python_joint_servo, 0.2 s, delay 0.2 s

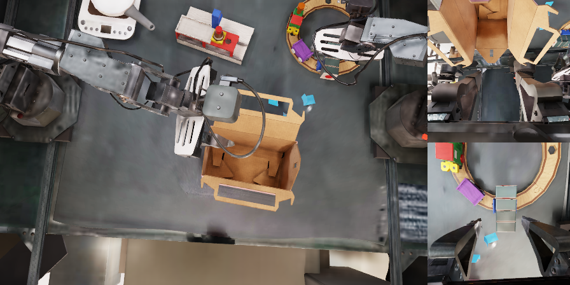R joints -22 -17 46 -16 55 83, 139 -254 106, 26 0 -97, -11 -99 -2, 58. L joints -13 -4 8 8 39 -10, -98 -10 279, -10 -71 -69, 99 -14 0, 49. Camera -259 20 928, 20 0 -98, 6 -100 1
right.servo_j([-0.379, -0.296, 0.810, -0.285, 0.959, 1.449])
right.gripper.move(0.058)
left.servo_j([-0.234, -0.062, 0.147, 0.143, 0.688, -0.183])
left.gripper.move(0.049)

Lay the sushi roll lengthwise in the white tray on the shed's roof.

right.servo_j([-0.392, -0.291, 0.831, -0.285, 0.953, 1.455])
right.gripper.move(0.059)
left.servo_j([-0.239, -0.061, 0.143, 0.149, 0.692, -0.192])
left.gripper.move(0.050)
